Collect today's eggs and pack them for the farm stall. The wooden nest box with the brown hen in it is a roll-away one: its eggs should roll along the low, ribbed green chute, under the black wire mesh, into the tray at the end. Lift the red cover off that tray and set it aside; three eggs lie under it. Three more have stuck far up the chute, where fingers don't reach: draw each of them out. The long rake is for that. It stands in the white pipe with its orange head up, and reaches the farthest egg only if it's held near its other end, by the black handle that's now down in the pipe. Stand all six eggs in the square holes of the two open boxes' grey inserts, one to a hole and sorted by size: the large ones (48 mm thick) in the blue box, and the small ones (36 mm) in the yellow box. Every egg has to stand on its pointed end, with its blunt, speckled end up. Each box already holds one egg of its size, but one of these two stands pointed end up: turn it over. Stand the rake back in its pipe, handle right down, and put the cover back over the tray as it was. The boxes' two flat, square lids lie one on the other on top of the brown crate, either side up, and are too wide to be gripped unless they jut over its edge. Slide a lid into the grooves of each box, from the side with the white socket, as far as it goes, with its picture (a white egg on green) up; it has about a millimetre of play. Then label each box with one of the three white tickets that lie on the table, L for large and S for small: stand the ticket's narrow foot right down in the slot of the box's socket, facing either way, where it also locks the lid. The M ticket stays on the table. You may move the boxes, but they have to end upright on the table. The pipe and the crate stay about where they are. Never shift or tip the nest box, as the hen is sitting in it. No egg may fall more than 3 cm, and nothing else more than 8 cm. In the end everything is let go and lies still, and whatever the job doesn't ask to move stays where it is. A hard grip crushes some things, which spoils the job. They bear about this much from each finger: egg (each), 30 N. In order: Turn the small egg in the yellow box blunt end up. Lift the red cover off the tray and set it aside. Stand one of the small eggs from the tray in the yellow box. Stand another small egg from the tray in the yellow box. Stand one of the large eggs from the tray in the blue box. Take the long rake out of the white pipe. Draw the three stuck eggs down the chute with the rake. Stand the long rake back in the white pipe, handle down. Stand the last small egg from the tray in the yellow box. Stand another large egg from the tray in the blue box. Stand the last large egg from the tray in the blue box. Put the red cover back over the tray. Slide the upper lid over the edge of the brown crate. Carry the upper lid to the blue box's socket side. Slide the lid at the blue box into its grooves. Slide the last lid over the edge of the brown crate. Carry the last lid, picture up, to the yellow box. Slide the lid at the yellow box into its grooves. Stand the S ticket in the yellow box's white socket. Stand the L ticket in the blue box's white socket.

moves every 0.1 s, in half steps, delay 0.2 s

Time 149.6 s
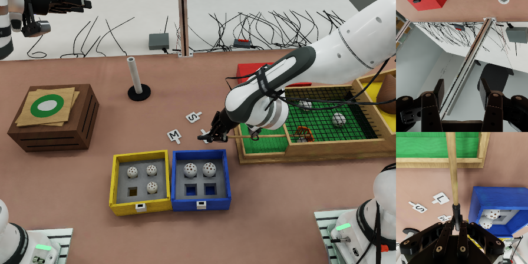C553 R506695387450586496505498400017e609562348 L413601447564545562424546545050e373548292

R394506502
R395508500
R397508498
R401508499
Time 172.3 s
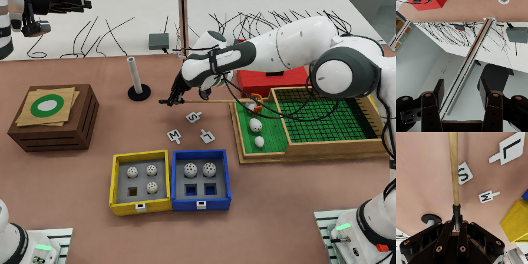C553 R469695434448586497506500400017e586591365 L413601447564545562424546545050e373548292

R514370493501498496490
R516354494501496494490
R525368498509484488490
R534390505517474482490
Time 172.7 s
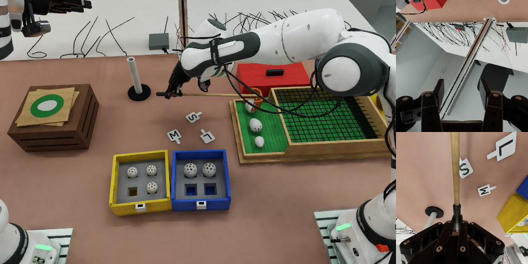C553 R467680434448585496509501400017e588587363 L413601447564545562424546545050e373548292

R546434516528456472490
R549466525537442468490
R550488531542434465490 L515502504
R549496535544430464490 L530504510
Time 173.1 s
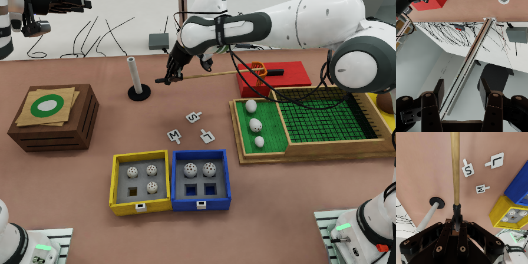C553 R471665434456590495530510405017e589582360 L413601447564545562424546545050e373548292

R546498539544428464490 L566510523
R543498540544428466490 L595518539
R542498544544428466490 L630526556
R544496544546428466490 L649530571
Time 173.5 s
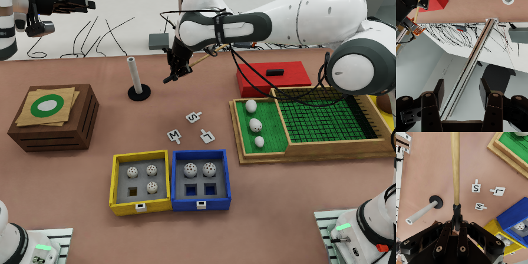C553 R478664437472596501566520428017e588583359 L420601447564546562424545546050e374548294

R546494545546428464490 L659534580
R547492543546428464490 L660534586498496493500
R550486540546428464490 L657534588498496493500
R552482538546428464490 L655532587500496494500
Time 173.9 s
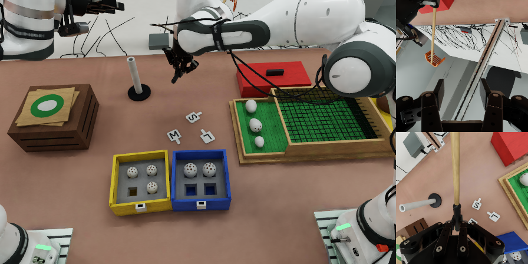C553 R483664444485598516593519469017e587583358 L446606454564546561423544546050e378551306

R554480532546432466490 L645530585
R555480527543436470490 L636528580
R550482515535450476490 L604522568
R546482508528462480490 L578516559
